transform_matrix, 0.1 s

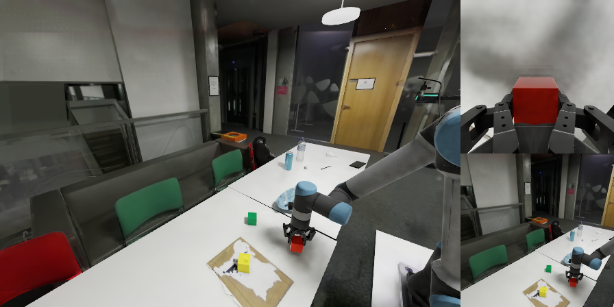R 445 72 56, 1 0 -100, -88 -48 -1, 46. Camera 289 706 720, 61 -71 -36, -76 -65 -2
matrix: 0.475 -0.880 0.010 0.445 -0.880 -0.475 -0.001 0.072 0.005 -0.008 -1.000 0.056; gripper: 0.046

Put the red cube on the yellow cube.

matrix: 0.476 -0.880 0.006 0.504 -0.880 -0.476 -0.001 0.130 0.003 -0.005 -1.000 0.075; gripper: 0.007
